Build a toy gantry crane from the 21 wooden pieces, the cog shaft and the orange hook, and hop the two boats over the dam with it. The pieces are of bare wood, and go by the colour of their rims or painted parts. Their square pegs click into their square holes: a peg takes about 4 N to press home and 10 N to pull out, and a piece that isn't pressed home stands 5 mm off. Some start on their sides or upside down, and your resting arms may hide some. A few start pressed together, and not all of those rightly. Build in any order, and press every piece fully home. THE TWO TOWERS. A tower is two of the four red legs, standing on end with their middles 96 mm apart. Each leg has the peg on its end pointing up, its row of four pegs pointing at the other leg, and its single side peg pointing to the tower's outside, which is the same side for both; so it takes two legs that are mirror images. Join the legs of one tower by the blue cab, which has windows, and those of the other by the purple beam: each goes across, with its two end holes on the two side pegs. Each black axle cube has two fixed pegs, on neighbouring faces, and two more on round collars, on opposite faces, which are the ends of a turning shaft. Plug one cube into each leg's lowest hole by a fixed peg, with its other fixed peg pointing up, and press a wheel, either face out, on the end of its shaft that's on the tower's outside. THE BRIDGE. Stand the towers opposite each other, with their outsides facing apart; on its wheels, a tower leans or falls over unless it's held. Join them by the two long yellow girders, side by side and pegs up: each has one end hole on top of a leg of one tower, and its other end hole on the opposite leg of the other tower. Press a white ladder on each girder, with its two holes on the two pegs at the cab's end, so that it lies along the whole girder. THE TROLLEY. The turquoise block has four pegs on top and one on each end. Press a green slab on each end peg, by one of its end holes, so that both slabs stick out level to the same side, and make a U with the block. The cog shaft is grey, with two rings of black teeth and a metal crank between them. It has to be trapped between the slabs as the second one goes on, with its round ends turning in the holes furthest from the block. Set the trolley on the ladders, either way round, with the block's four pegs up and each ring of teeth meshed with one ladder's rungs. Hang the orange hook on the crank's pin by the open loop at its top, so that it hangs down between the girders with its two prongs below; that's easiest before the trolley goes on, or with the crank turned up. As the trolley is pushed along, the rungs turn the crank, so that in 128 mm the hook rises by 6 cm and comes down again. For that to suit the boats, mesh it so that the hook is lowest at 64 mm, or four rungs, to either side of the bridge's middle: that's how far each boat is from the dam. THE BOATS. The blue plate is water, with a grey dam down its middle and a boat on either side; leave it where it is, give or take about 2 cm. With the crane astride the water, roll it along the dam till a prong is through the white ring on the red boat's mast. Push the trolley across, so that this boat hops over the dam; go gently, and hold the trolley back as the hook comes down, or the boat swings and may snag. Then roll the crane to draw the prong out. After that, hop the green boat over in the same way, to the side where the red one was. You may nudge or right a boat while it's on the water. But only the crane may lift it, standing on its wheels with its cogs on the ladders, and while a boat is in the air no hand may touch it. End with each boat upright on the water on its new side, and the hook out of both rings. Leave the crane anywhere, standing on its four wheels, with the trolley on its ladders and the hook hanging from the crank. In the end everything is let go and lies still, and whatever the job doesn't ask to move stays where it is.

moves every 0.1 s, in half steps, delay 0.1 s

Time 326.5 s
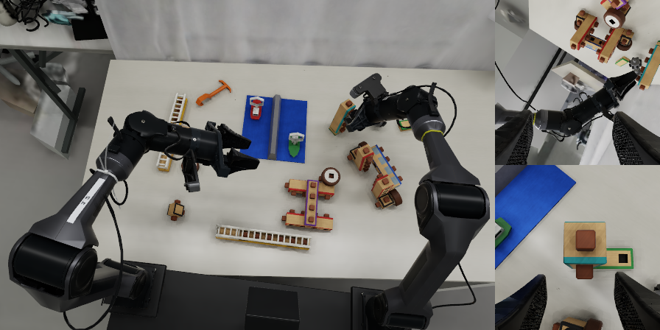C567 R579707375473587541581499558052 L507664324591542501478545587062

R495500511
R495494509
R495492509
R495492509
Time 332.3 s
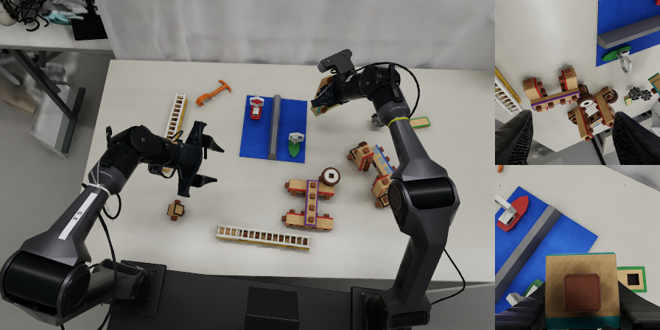C567 R555694385475585546588500548031 L486686328560578516525462589062

R432454502507516507490 L471516509527520521500
R432452500507516507490 L469516510525520521500
R434452500507516507490 L471514509525518521500
R433450496509514509490 L471514507525518521500
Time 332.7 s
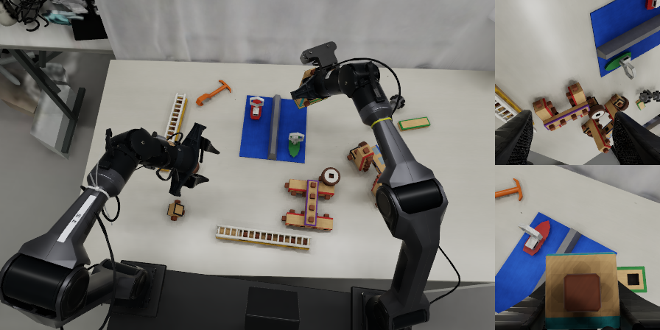C567 R542686385476582551591502540031 L482688329554582520538455581062

R433450494509514511490 L471514509525520521500
R435452493509514511490 L471514509523520522500
R432450490510514513490 L471512509523522522500
R432452484508516513490 L471512509523522522500
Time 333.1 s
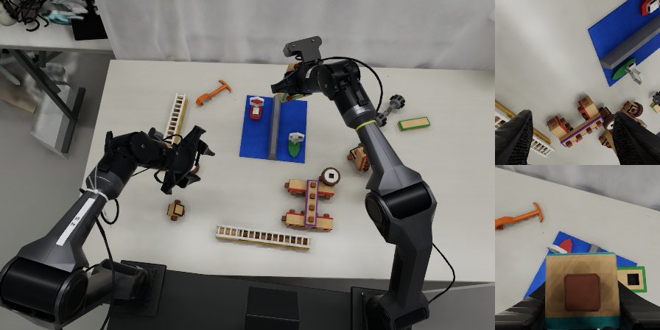C567 R529677383475578557594506533031 L478690330547585524553451570062

R433456481508516513490 L471510509522520520500
R436484471501516510490 L471510509523520522500
R439510463495516507490 L469508510523522522500
R447526460490514503490 L471508509523522522500
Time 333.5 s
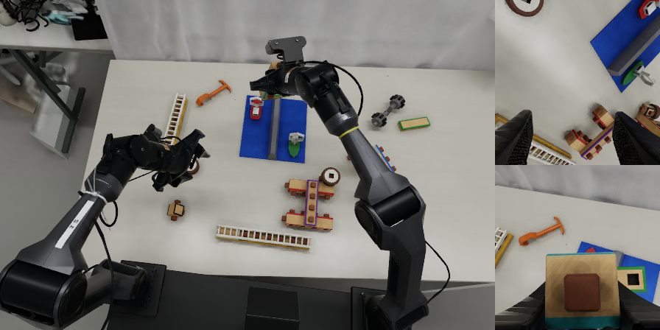C567 R517673378475576560596512524031 L474692331542587527565451558062

R454544453486514500490 L471508511521522522500
R460556450486514498490 L471508511521522522500
R466562450485514496490 L471506511521522522500
R470562447485514496490 L471506509521522522500
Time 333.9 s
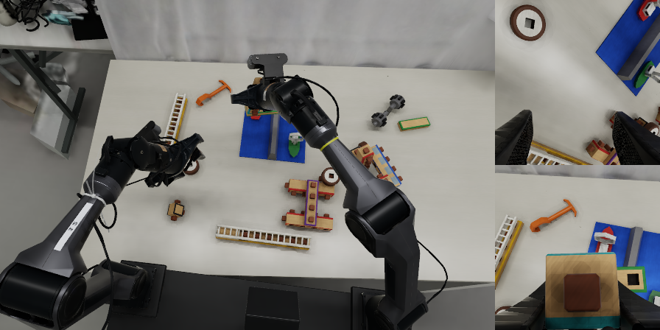C567 R509681369480581555598513516031 L470693332536588530576454545063

R470556445487514495490 L471504511521522522500
R472554445489514495490 L473504511521522522500
R473554441491514493490 L473504511521524524500
R477554438491514491490 L473502511521524524500
